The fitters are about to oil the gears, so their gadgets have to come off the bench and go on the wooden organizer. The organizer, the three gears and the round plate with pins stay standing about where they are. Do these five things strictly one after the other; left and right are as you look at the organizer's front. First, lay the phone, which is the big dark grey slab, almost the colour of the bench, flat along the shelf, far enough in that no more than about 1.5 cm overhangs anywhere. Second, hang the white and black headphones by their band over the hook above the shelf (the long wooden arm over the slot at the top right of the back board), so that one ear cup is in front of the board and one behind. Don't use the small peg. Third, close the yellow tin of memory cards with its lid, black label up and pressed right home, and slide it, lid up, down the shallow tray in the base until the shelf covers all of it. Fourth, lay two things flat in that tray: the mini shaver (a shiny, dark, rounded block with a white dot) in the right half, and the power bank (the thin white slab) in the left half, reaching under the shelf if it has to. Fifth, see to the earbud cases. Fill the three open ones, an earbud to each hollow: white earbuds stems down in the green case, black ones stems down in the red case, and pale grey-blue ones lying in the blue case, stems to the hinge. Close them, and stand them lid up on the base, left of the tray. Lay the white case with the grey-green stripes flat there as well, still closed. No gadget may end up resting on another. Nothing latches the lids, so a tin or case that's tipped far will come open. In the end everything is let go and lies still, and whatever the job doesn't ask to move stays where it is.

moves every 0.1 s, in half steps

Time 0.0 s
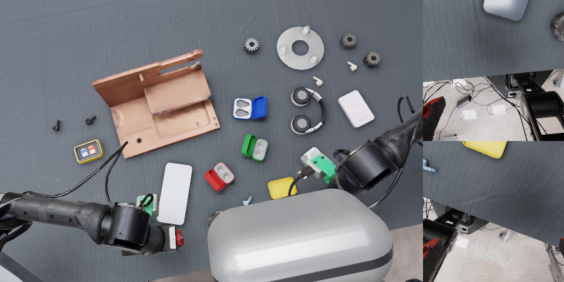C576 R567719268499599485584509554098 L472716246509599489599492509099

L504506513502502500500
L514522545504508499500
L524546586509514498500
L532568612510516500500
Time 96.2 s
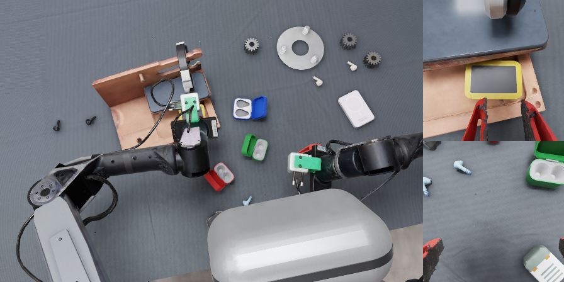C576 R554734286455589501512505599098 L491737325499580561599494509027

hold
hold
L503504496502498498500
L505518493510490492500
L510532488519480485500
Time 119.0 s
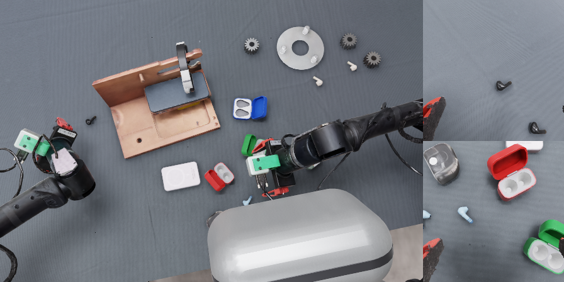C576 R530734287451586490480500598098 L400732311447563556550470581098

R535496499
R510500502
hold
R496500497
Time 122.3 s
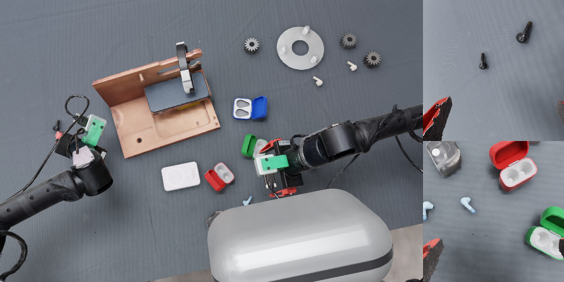C576 R535733287451586491481500598098 L420736309461579547575557467087

L657548479448560484500
L669538469448566482500
L669528457451570480500
L663516448455570479500
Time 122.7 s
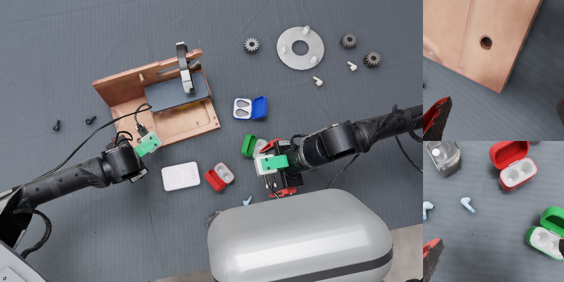C576 R535733287451586491481500598098 L452744300490597524552525418087

L643502446461564480500
L620494450469554482500
L589490460477542483500
L554492476488526490500
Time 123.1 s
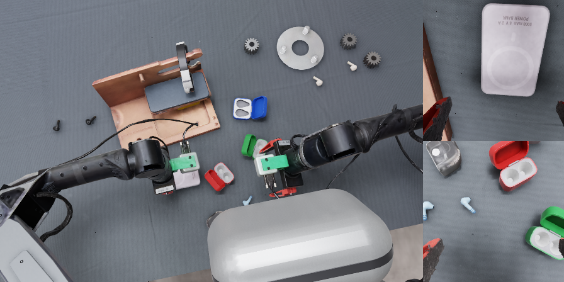C576 R535733287451586491481500598098 L474744289507600503521501402087

L519494496497508495500
L506496501
L501496504
L501496504
L501496504
L501496504
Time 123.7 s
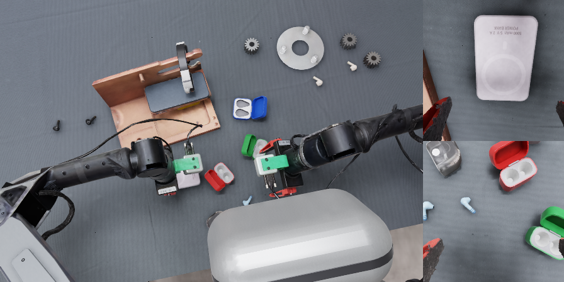C576 R535733287451586491481500598098 L475744289508600502519500402087

hold
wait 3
L500510498
L502520498
L502526498
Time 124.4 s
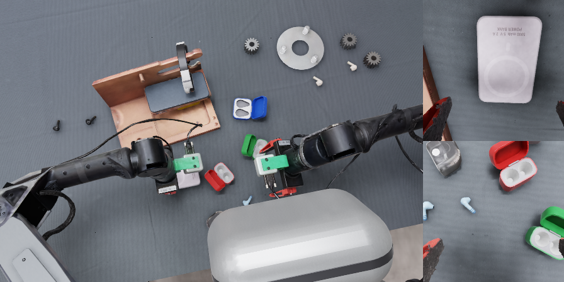C576 R535733287451586491481500598098 L476745289508600502519500402087

L503526494
L503524496
L503524496
L502522498
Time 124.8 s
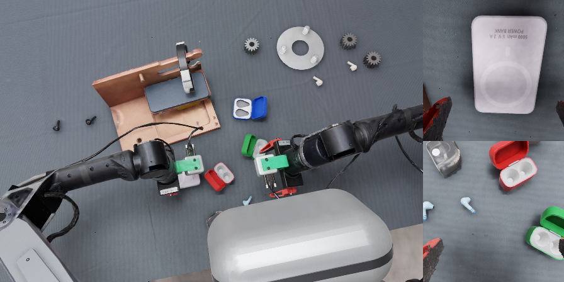C576 R535733287451586491481500598098 L476749289508600502519500402087

L500522498
L500522498
L501522496
L503520496
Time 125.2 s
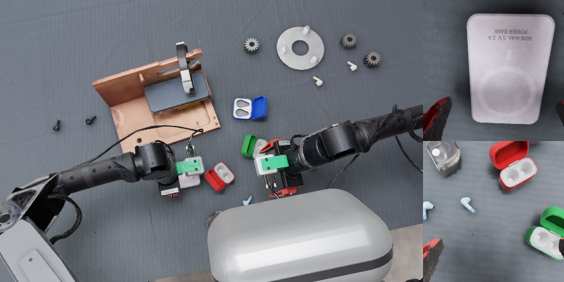C576 R535733287451586491481500598098 L476753289508600502519500402087

L502520498
L502514498
L500508498
hold
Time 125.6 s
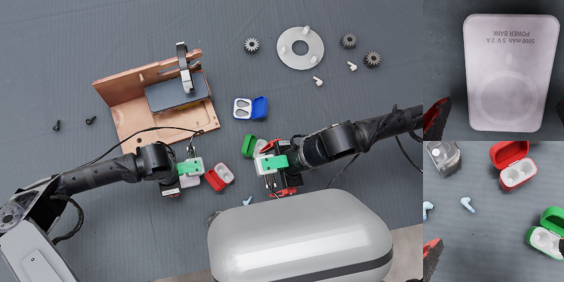C576 R535733287451586491481500598098 L476755289508600502519500402087

hold
L500502498500500500460
L500502498500500500460
L500502498500500500460
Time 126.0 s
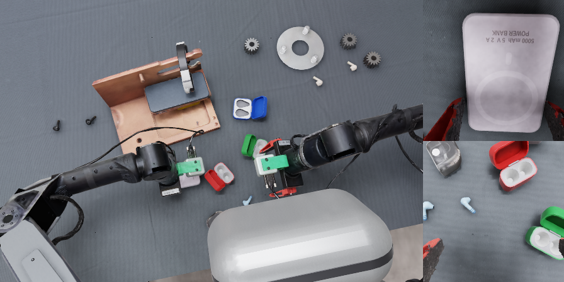C576 R535733287451586491481500598098 L476755289508600502519500402064

L500502498500500500460
L500502498500500500460
L500502498500500500460
L496488499
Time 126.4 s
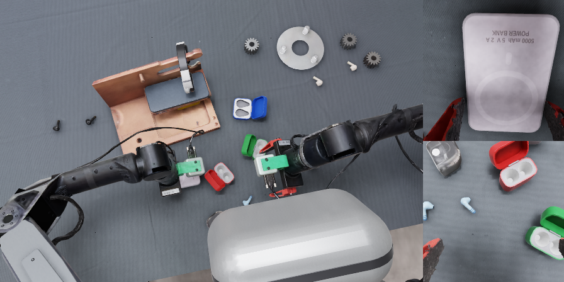C576 R535733287451586491481500598098 L476755289508600502519500402064

L494472499
L487454493
L474440495
L460434486
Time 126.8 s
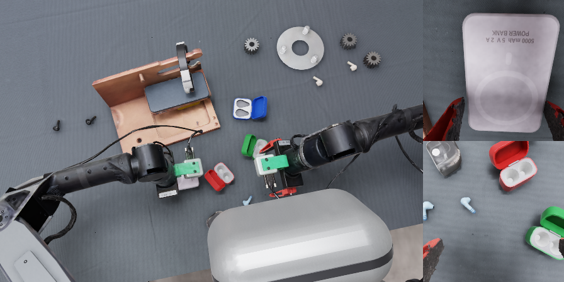C576 R535733287451586491481500598098 L475747286509600501518500402064

L453430479
L464454487
L482480501
L494494501
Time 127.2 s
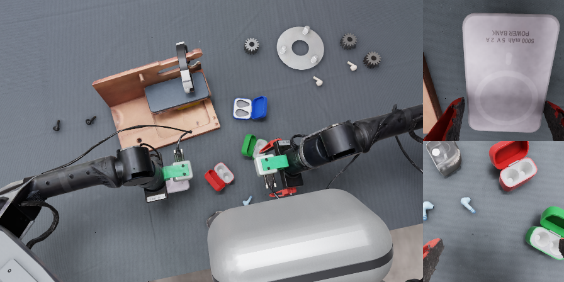C576 R535733287451586491481500598098 L470741284509600502518500402064

L498494502
L498494502
L498494502
L497494504
L498496502
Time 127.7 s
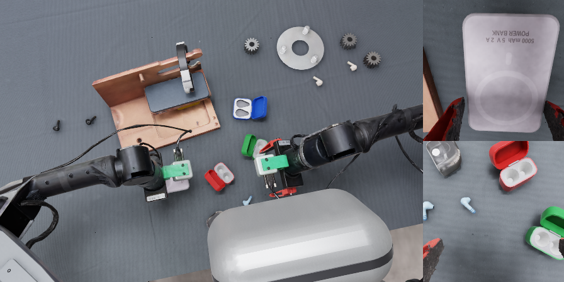C576 R535733287451586491481500598098 L470740284509600502518500402064

hold
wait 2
L500498502500498502490
L501500504500492502490
L504502511500484502490
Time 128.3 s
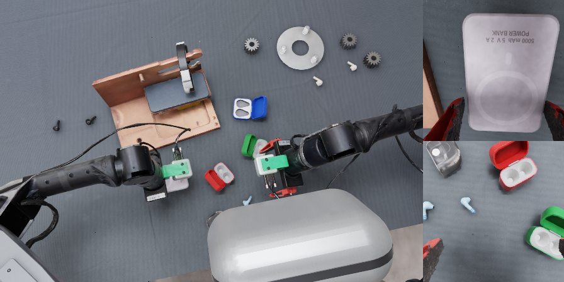C576 R535733287451586491481500598098 L470740285508600502523500403064

L505504517500476502490
L506506523500470502490
L505506527500466502490
L507508530502460502490
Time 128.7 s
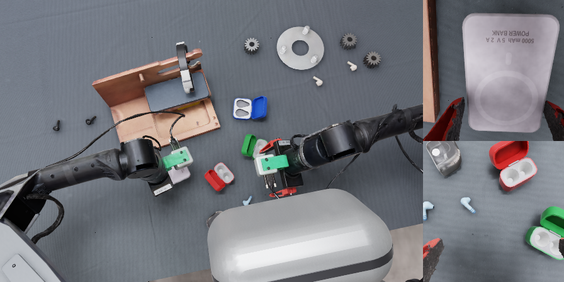C576 R535733287451586491481500598098 L470741288506600502546499411064

L508508532502454502490
L510510534500452502490
L511510537500450502490
L513508537502448502490
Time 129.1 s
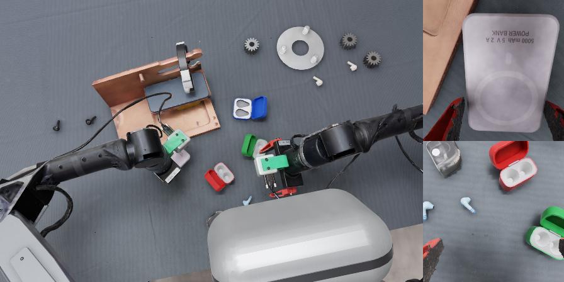C576 R535733287451586491481500598098 L471743295504600503575499434064

L513508537502446502490
L513508539502446500490
L513508539504446501490
L513508537504446501490
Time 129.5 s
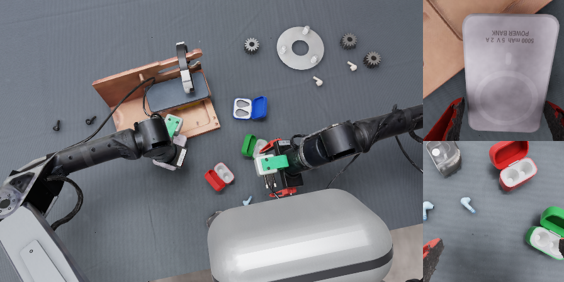C576 R535733287451586491481500598098 L473744301501600506596500471064

L516506534504448501490
L514506533502452500490
L512506531502456500490
L511504529504458501490
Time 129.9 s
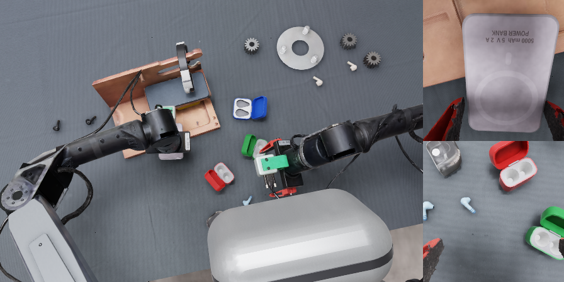C576 R535733287451586491481500598098 L475746307499600507600500507064

L512504525504462501490
L510504522502468502490
L508502520502476502490
L507500516504482501490
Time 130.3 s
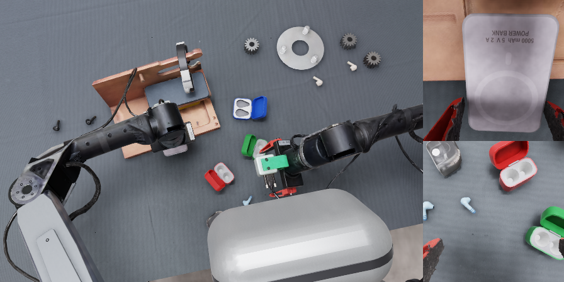C576 R535733287451586491481500598098 L477746310497600507596501528064

L502500511504490501490
L501500506
L501500504
hold
L499500504
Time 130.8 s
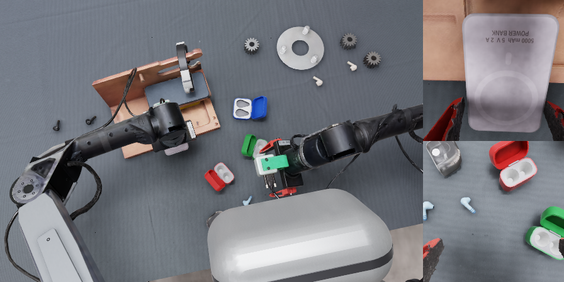C576 R535733287451586491481500598098 L477746311497600508595500531064

L499500504
hold
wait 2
L498502508
L497504518
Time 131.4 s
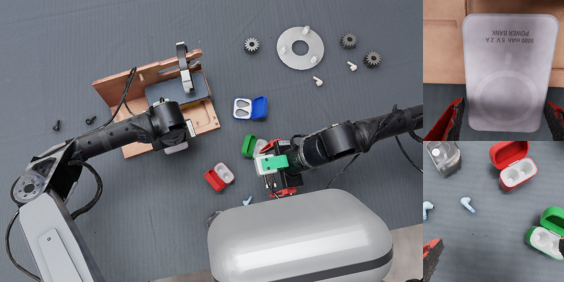C576 R535733287451586491481500598098 L477747312496600509595501531064

L496504522
L498504520
L498504520
L498504520
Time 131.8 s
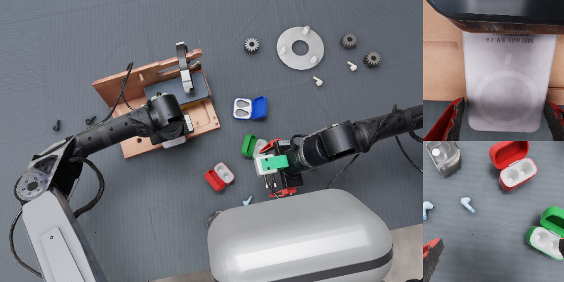C576 R535733287451586491481500598098 L475748316496600509595501531064

L498504520
L498504520
L498504520
L498504520
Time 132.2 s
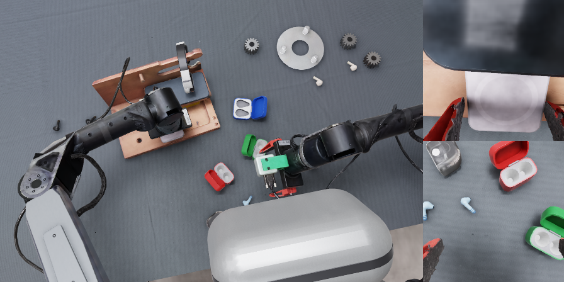C576 R535733287451586491481500598098 L474749320496600509595502531064

L498504520
L498504520
L499508516
L500512512
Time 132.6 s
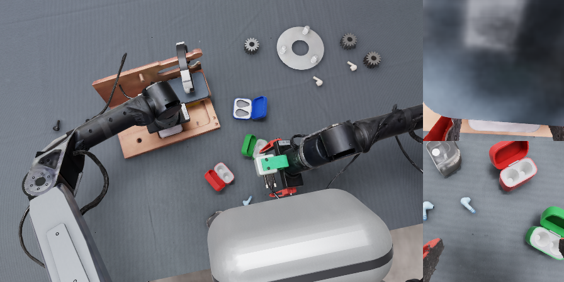C576 R535733287451586491481500598098 L473750324496599509595501531064

L501512506
L502510502
L502508500
L504504499
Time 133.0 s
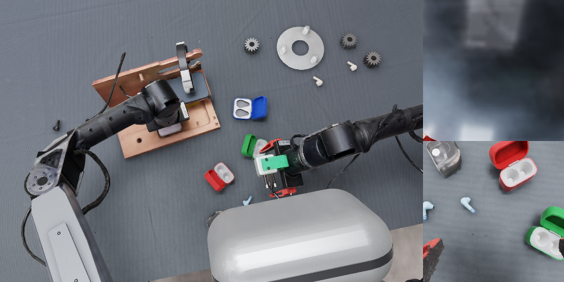C576 R535733287451586491481500598098 L472751325496600509595501532064

L505504497
L504504499
L502504498498500498514
L502502498498500498513
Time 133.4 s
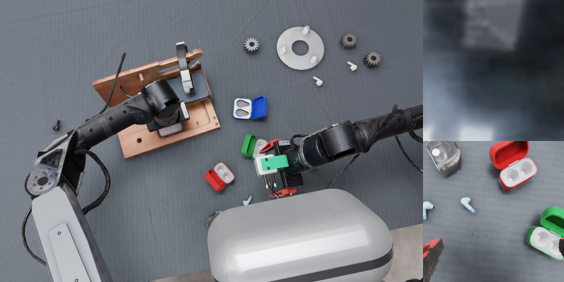C576 R535733287451586491481500598098 L472752325496600509595501531070

L502502498498500498511
hold
hold
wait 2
L500480490
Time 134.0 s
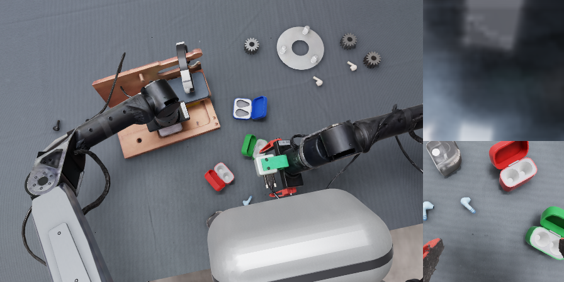C576 R535733287451586491481500598098 L473751325497600508595500531076

L502462480
L506436467
L509422455
L516414448
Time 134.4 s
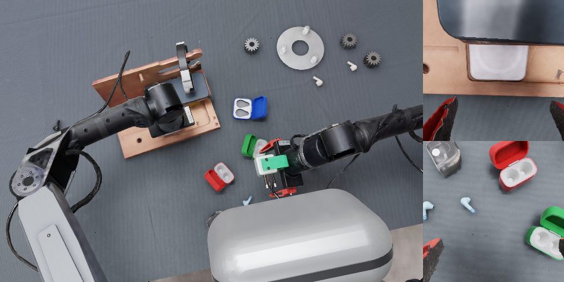C576 R535733287451586491481500598098 L477739317498600508595499531076

L518412447
L521410443
L521410445
L523410443
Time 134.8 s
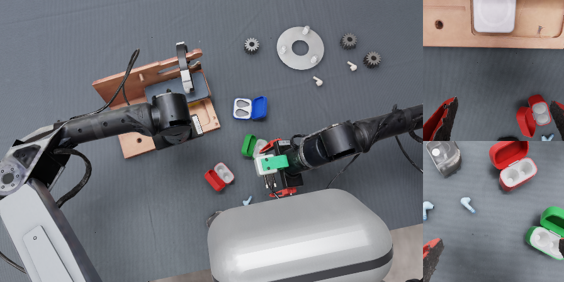C576 R535733287451586491481500598098 L483721305498600508595499532076

L525410444
L514446468
L502480492
hold
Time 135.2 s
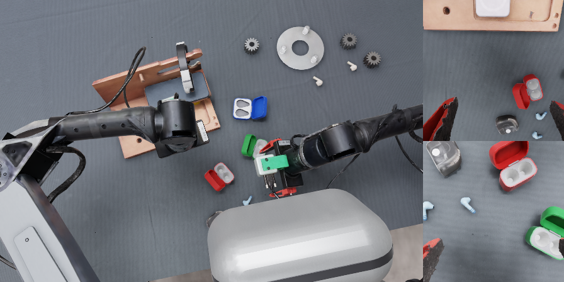C576 R535733287451586491481500598098 L485712300498600509595499531076

hold
L502512490498496502500
L517542467493490497500
L539576432485482491500
L556598401476476485500
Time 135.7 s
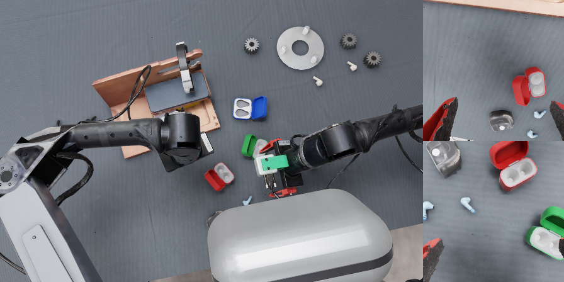C576 R535733287451586491481500598098 L488719294499600504592499540076

L568602381473472483500
L570594371471470482500
L565576372472474485500
L553552394478478488500
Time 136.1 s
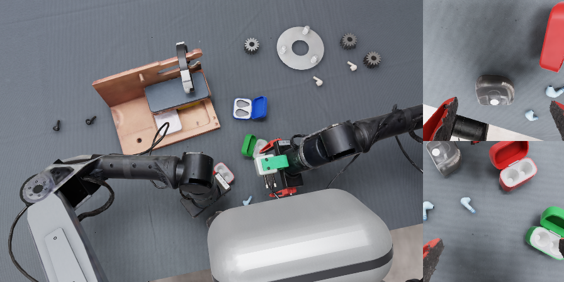C576 R535733287451586491481500598098 L502739267513598484579500562076

L536528431485488491500
L515510472495496495500
L505502497
hold
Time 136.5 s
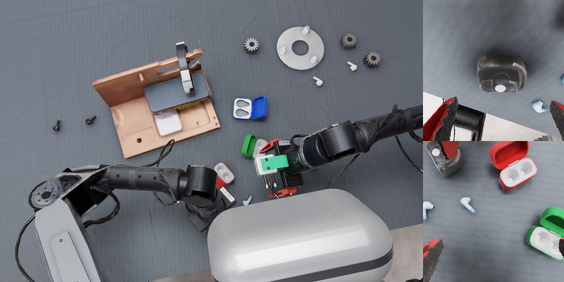C576 R535733287451586491481500598098 L505742261516597480577500564076

hold
hold
L502508500500502500500
L500518498500506500500
L501524494500506500500
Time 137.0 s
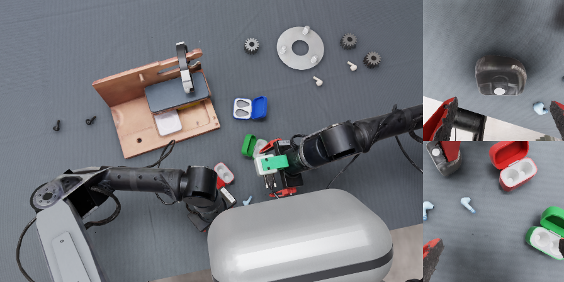C576 R535733287451586491481500598098 L505744261517597480578499563076

L501522494500506502500
L501522494500508502500
L503522496500508500500
L501520496
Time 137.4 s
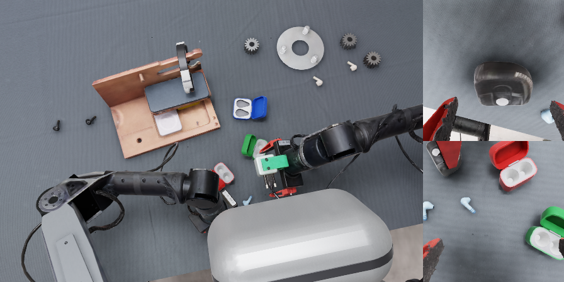C576 R535733287451586491481500598098 L506748260515597480581499559076

L501518496
L501518496
L500520498
L500520498
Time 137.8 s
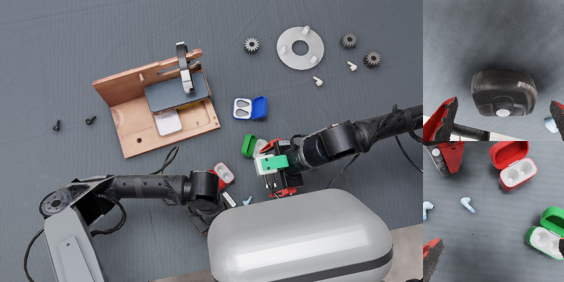C576 R535733287451586491481500598098 L506751259516597480581499559076

L500518498
L500510498
L500504498
hold
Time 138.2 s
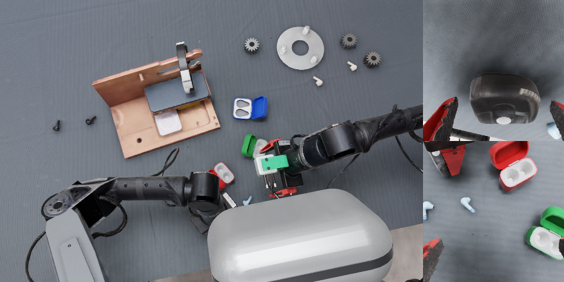C576 R535733287451586491481500598098 L506753259515597480581500559076

hold
L500502500500500502460
L500502500500500502460
L500502500500500500460
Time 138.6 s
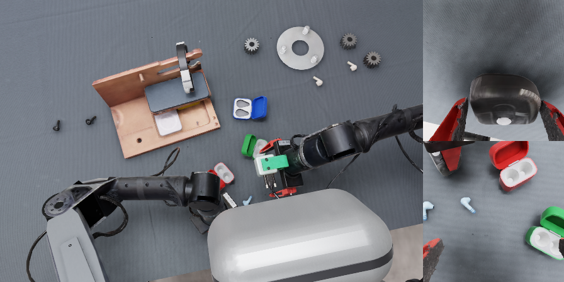C576 R535733287451586491481500598098 L506753259515597480581500559058

L500502500500500500460
L500502500500500500460
L500502500500500500460
L500482500
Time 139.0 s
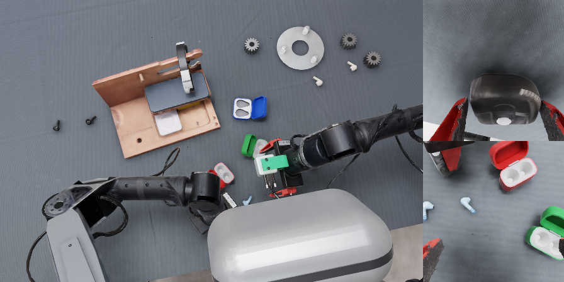C576 R535733287451586491481500598098 L506753259515597479581500559058

L502462502
L497436524
L491424547
L488416561
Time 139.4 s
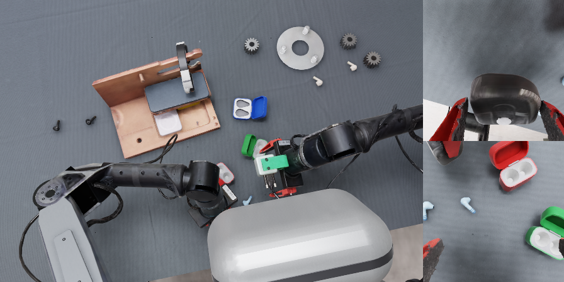C576 R535733287451586491481500598098 L505741264515597478581501559058

L488412565
L487410569
L489410567
L494444542505518495490
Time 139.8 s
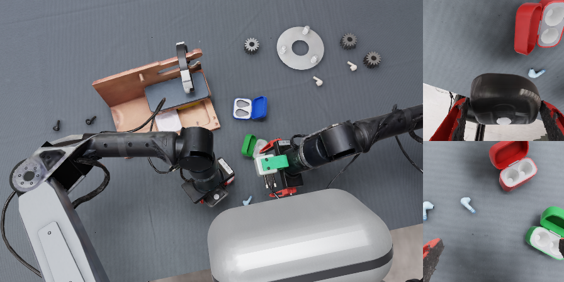C576 R535733287451586491481500598098 L503725276515597480583499556058

L499478516508536491490
L503496496507556487490
L503496496509572483490
L503496496511574484490
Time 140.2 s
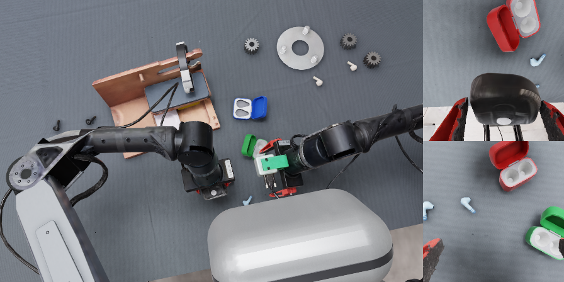C576 R535733287451586491481500598098 L502724277515597480598488514058

L503496496511574484490
L502496498511576484490
L502496498511576484490
L500496498511576484490
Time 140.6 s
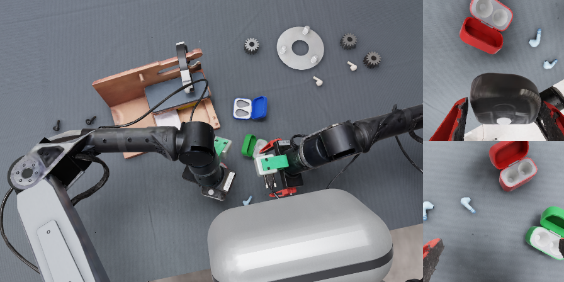C576 R535733287451586491481500598098 L503724278515597480588477457058

L501496496511576484490
L501496496511576484490
L501496496511576484490
L501496496511576484490
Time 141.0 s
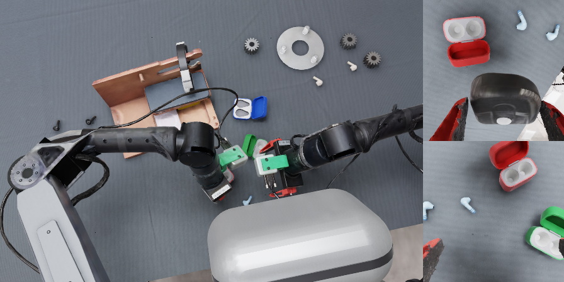C576 R535733287451586491481500598098 L503724278515597480547475415058

L501496496511576484490
L501496496511576484490
L501496496511576484490
L501496496511576484490
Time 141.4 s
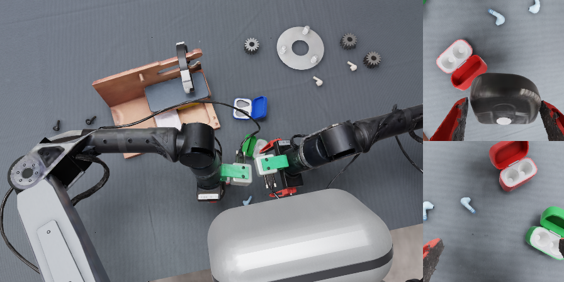C576 R535733287451586491481500598098 L504724278515597480489481402058

L501496496511576484490
L498496498511576484490
L498496498511576484490
L498496498510560488490
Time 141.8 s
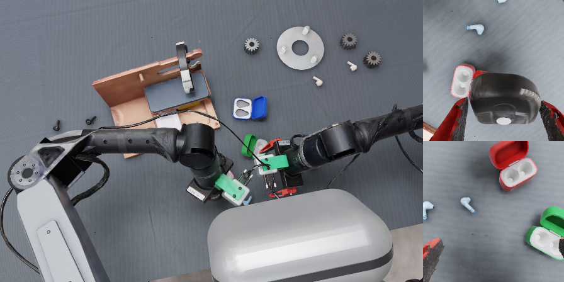C576 R535733287451586491481500598098 L504724277515597480441492420058

L499496496508544489490
L498496498503524494490
L496496499
L498496500
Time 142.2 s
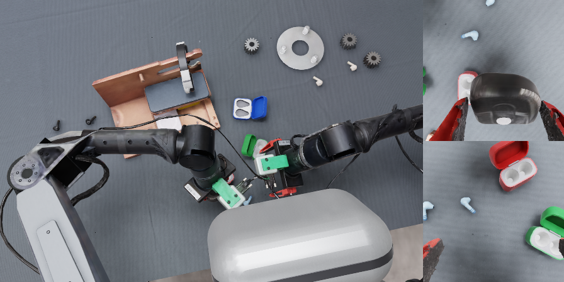C576 R535733287451586491481500598098 L504724277515597480426497433058

L498496500
L498496500
L498496500
hold
hold
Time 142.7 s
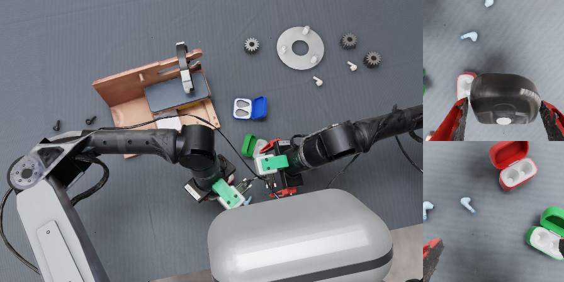C576 R535733287451586491481500598098 L504724277515597479426497433058

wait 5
L500504508504502501490
L502514531510506500490
L501528561520512502490
L498540585526518505490
